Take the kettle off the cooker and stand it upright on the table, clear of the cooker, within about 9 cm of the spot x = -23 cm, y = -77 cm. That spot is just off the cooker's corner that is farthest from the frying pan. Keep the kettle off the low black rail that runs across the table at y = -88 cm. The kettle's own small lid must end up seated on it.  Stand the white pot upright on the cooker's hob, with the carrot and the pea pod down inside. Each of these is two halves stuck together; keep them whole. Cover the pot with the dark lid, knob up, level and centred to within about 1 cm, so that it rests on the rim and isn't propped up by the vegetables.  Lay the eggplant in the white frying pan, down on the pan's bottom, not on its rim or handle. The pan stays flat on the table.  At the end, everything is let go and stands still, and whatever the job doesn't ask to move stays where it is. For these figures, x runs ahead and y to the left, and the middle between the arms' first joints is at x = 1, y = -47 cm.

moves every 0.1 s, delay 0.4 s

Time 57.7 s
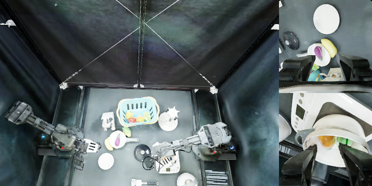C564 R555789284543590499455523586041 L448776295540592499588461473044

R435500512499497520500
R433514513499497521500
R438522511500497520505
R444523510500497518505
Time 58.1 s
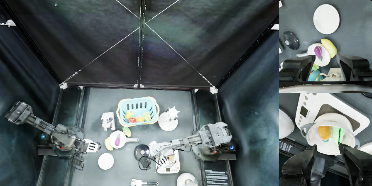C564 R542778285532595500451517585041 L448776295540592499588461473044

R461525506500498512500
R476527504500499507500
R489525501
R497522499
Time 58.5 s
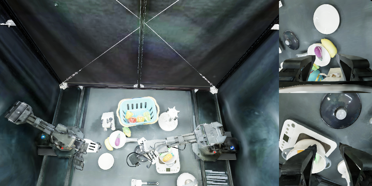C564 R521782289506600500445504583045 L448776295540592499588461473044

R501519500
R503517500
R503514500
R504512500
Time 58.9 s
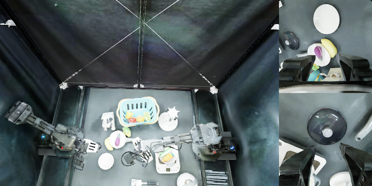C564 R514787290498600500445499583045 L448776295540592499588461473044

R504511500
R504510500
R504510500
R504510500
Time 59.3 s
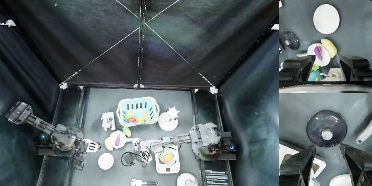C564 R514789290498600500444499583045 L448776295540592499588461473044

R504510500
R504510500
R504510500
R504510500
R504510500
R504510500
R503507500
R502506500
R502506500
R502506500
R502506500
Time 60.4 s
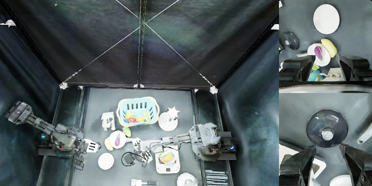C564 R514790290499600500444499583045 L448776295540592499588461473044

R502506500
R502506500
R502504500
R501503499
R501503500
R501502500
R501502500
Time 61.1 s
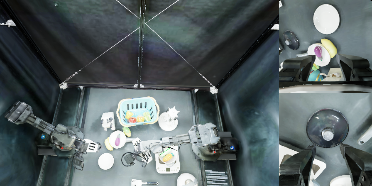C564 R514791290500600500444500583045 L448776295540592499588461473044

R501502500
R501502499
R501502499
R501502500
hold
R501502500
R501502499
R501502500
R501512501
R500521502
R500527503
R500528502
R501524501
R502519500
R501512500
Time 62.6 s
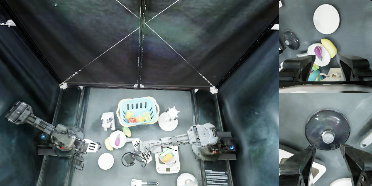C564 R514797291500600500444500583045 L448776295540592499588461473044

R501508500
R501505500
R501503500
R500501500500500500460
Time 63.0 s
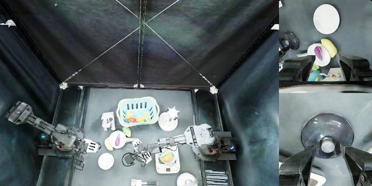C564 R514804291500600500444500583045 L448776295540592499588461473044

R501501500500500499460
R501501500500500499470
R501501500500500500476
R500501500500500500476
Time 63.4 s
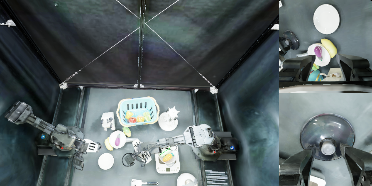C564 R514805291500600500444500583031 L448776295540592499588461473044

R501501500500500500476
hold
R501491500
R501482500
R500462500
R496442499
R496426499499500503490
R498420499499500503490
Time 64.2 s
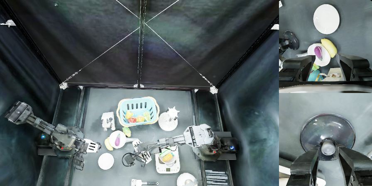C564 R515804291502600500444501583025 L448776295540592499588461473044

R517427497499500503490
R534436495499500503490
R553458492
R566481489
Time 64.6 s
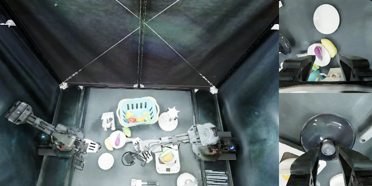C564 R516785291504600500444502583025 L448776295540592499588461473044

R567494487
R563499488
R548502491
R536506492
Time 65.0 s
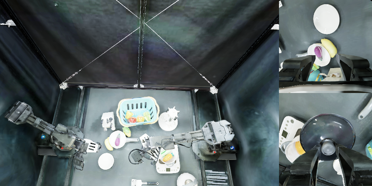C564 R531770290502600500444501583025 L448776295540592499588461473044

R521509495
R511511496
R504510497
R502507497
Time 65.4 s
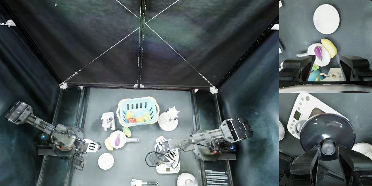C564 R550770288501600500444501583025 L448776295540592499588461473044

R502504496
R501502496
R501501496
R501501497
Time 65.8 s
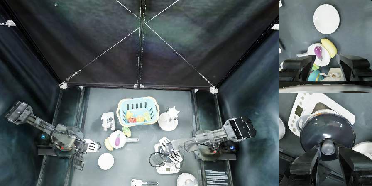C564 R552774288501600500444501583025 L448776295540592499588461473044

R501501497
R501501497
R501501496
R501501497
R501501497
R501501497
R501501497
R501501497
R501501497
R502509496
R502517495
R502518495
R502518496
R501514496
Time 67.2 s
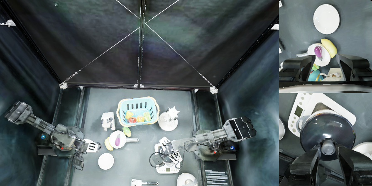C564 R552775288500600499444501583025 L448776295540592499588461473044

R501512496
R502508497
R502506497
R501504497
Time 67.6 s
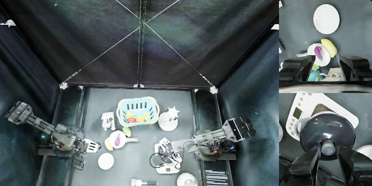C564 R552780287500600499444500583025 L448776295540592499588461473044

R502504497
R502503497
R502503497
R502503497
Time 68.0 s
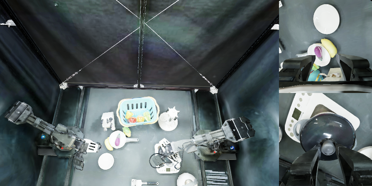C564 R552781287500600499444500583025 L448776295540592499588461473044

R502503497
R502503497
R501503497
R501503499
R500501499
hold
R501501500501500500518
R501501500501500499518
R501501499500500499515
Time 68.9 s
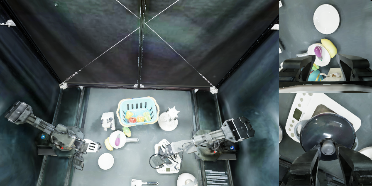C564 R552781287500600499444501583025 L448776295540592499588461473044

hold
R499490500
R499480500
R502461501
R506446503
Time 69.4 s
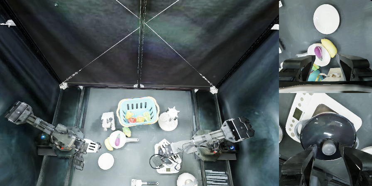C564 R553781286501600500444501583041 L448776295540592499588461473044

R522448507
R535455512
R535469513
R532480512
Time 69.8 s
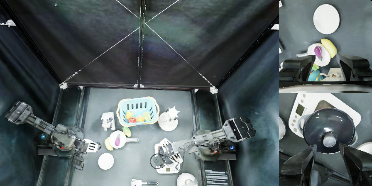C564 R555772287503600500444502583041 L448776295540592499588461473044

R523489509
R516493507
R510496506
R507497505
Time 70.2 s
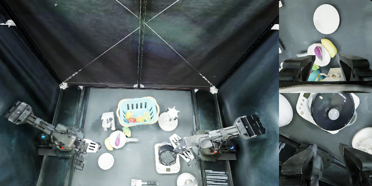C564 R566760290501600500444501583041 L448776295540592499588461473044

R504498503
R502499502
R501500502
R501500502
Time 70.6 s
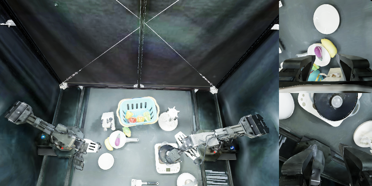C564 R571758291501600500444501583041 L448776295540592499588461473044

hold
R500500502
hold
hold
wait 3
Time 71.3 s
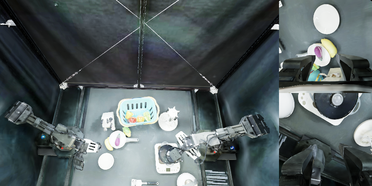C564 R571758292501600500444501583041 L448776295540592499588461473044

hold
hold
hold
hold
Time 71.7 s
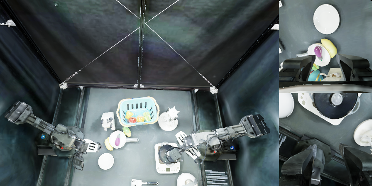C564 R571758292501600500444501583041 L448776295540592499588461473044

hold
hold
hold
hold
